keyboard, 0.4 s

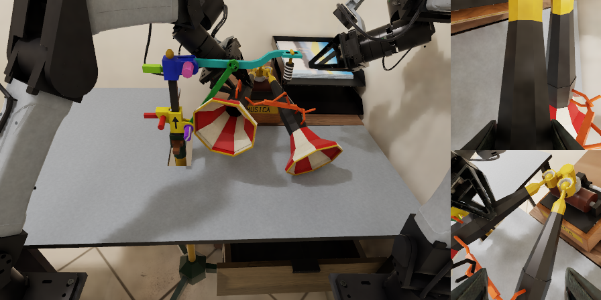R 213 246 573, -78 53 34, 58 40 72, 56. L 47 313 583, 69 72 3, 72 -67 -18, 39. Camera 465, 2 66 75, 100 -3 0

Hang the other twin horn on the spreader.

L> a5 r2 q1 x4
